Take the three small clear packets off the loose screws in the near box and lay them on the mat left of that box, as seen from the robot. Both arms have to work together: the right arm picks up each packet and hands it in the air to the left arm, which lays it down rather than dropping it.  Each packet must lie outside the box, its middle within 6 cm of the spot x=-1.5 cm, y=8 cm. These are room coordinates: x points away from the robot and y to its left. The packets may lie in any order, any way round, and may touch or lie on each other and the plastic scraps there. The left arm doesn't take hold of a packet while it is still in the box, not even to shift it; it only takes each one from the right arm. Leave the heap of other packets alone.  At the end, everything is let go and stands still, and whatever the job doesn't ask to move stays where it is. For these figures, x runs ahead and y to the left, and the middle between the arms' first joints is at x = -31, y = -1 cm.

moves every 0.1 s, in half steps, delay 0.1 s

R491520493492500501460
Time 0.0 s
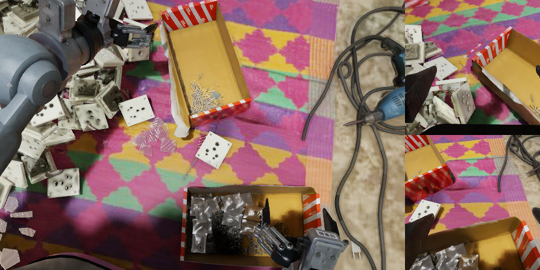C576 R545643256513561578598503481101e525563113 L470641352537558572588501453102e397597217

R480540487484500504460
R464574480459502510465
R457602474436502512484e531578567
R460600492440502511494e710572619
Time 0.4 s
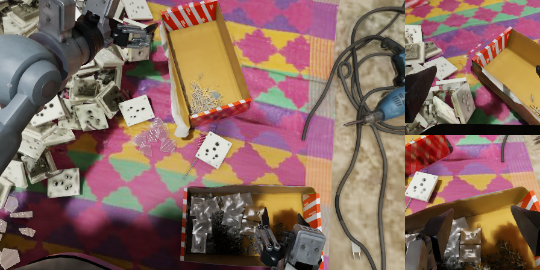C576 R540657250510579561598504479061e528568118 L470641352537558572588501453102e397597217

R471606497445500507500
R486620480454498499500e705534643
R500626472467498494500e619526612
R513586484488498492500
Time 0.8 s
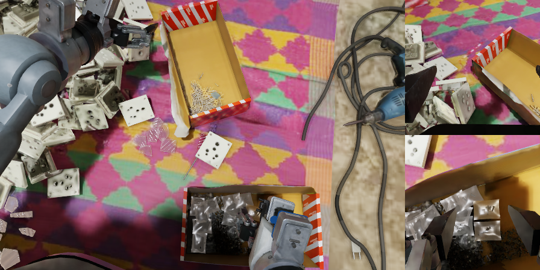C576 R535678250508593535597501476058e558579139 L470641352537558572588501453102e397597217

R498548490
R497520499e519500521
R499506503e522498517
R503500503
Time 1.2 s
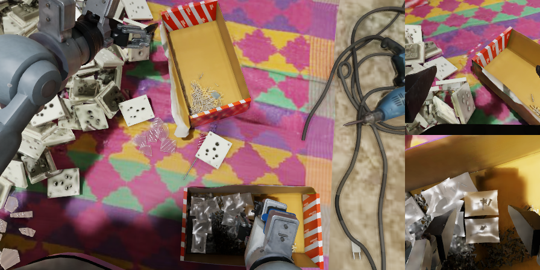C576 R534684249508594534597501476058e562580145 L470641352537558572588501453102e397597217

hold
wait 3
R498514501
R498528501
R498532501e519504527
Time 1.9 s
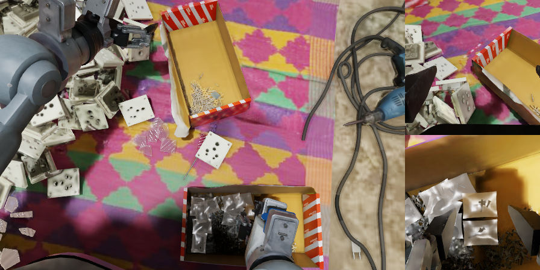C576 R535686249508594534597500476058e564580146 L470641352537558572588501453102e397597217

R498532501e525502531
R503522501
R502516499
R498506501
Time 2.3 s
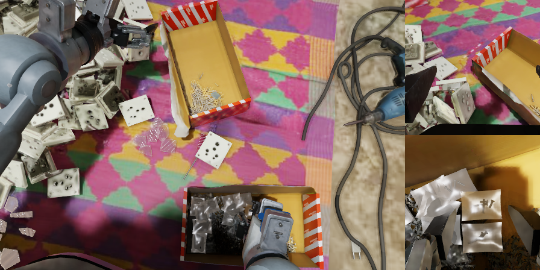C576 R534691249508594534597500476058e566581150 L470641352537558572588501453102e397597217

Re511498513
R497500503e511498511
hold
hold
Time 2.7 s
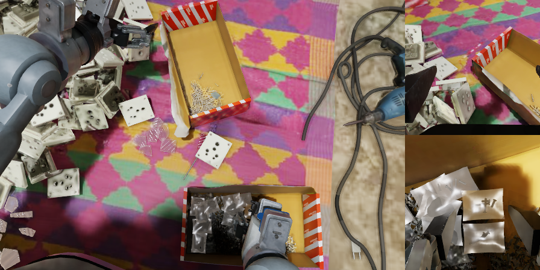C576 R534692249508594534597501476058e567580151 L470641352537558572588501453102e397597217

R501498502500500500475 L501504480498506501465
R501498502500500500475 L502508463498512501465
R501498502500500500482 L504518423495530504474
R501498502500500500490e522494517 L508526394491546506492e383446503
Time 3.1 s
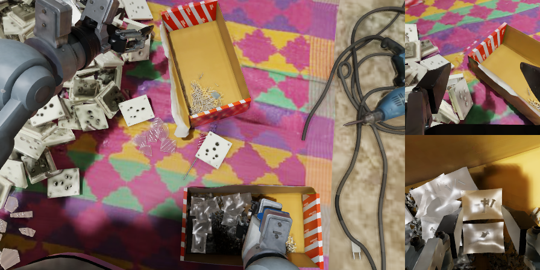C576 R534692249508594534597500476042e568580152 L471643344544560567583501444068e388593217

R500478500500500500491e530486516 L503528383488558509500e367428529
R501458502499498498491 L507528381489566511500
R494418502508490499490 L505526388492568512500
R493388505519482499490 L502530392493568514500
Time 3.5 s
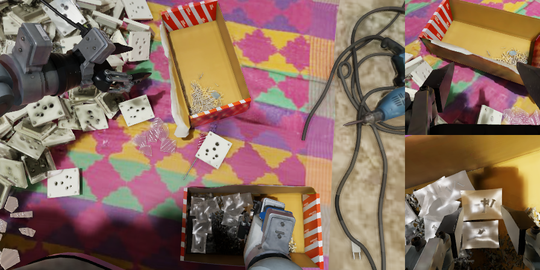C576 R535683249508593535598499479041e575575152 L473648320564567537550500413068e368581225

R480388508525460499490 L502530396494568517500
R460400514529442502490 L503526398496568517500
R447430519523434504490e577418526 L509526391497568514500
R442452527519432505490 L510528389500566515500
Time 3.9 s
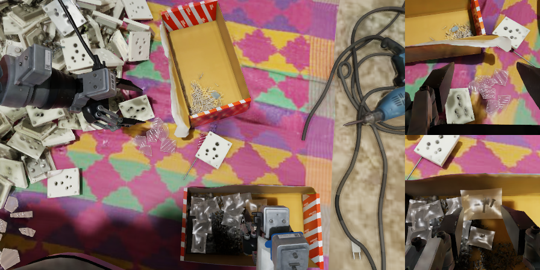C576 R530665252495586551600500509041e586562151 L474653301567574506509500400068e360572237

R438476539510432505490 L528528390501558513500
R440494539503432501490 L545526396502552510500
R439498548502432499490 L559520416500532504500
R437502548500430500490 L565512442501514502500
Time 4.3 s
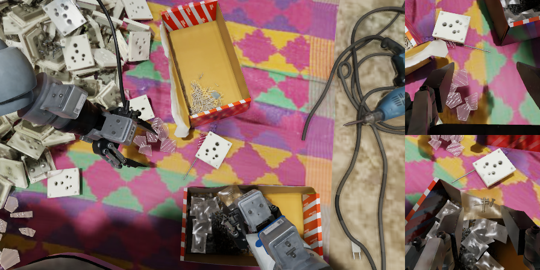C576 R514660260464582545578500562041e594559165 L482659278557580480469499405068e364573245

R429504549500430500490 L549510466
R424504554500432500490 L537504479
R421502546500450500490 L515502494
R428502541502466499490 L506500500
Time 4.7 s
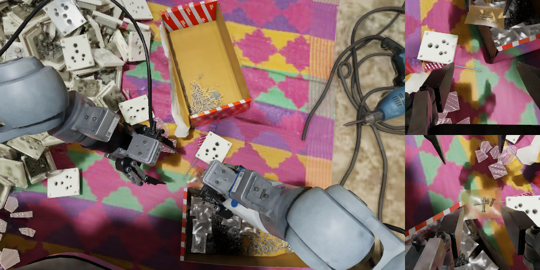C576 R498660270448582525542500591041e592566184 L489660272556580479467499406068e369577246

R443504520500482500490
R462504513
R484504502
R493502498
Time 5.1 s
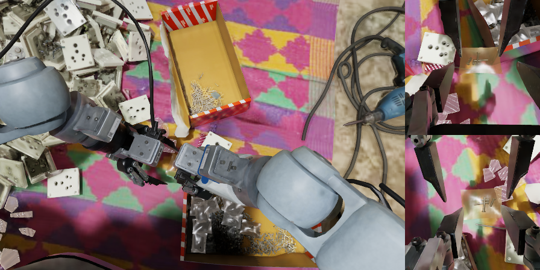C576 R489661273446582520535500594041e589570193 L489660273556580480467499406068e369578246

hold
hold
L496500506500500500489
L492498512500500500489
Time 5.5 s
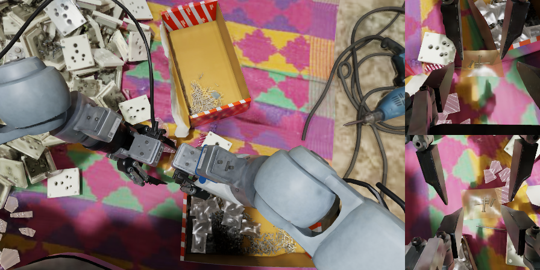C576 R489661273446582520535500594041e589570194 L489660273556580480467499406066e369577246

L491496510500500500492
L496496506
hold
hold
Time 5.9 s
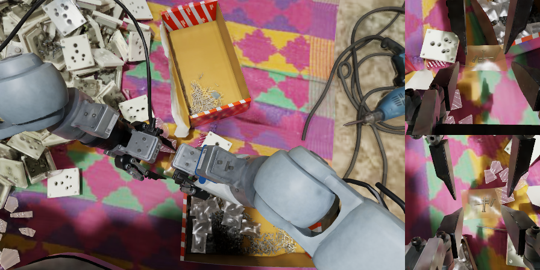C576 R489661272446582520535500594041e589570194 L488660274556581480467500406057e368577247

hold
L500498500499500498475
L500498500500500500475
L498500501500500500482
L498502501500500500490
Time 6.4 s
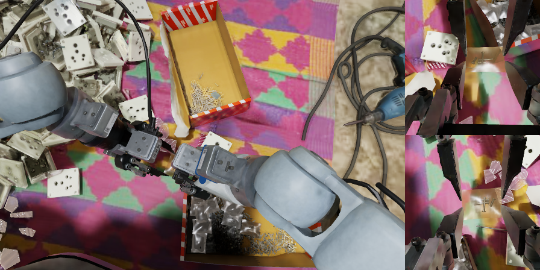C576 R489661273446582520535500594042e589570194 L488660274556580480467500406043e368577247

L498502501500500500490
L498502501500500500490
hold
R499500498498500501514
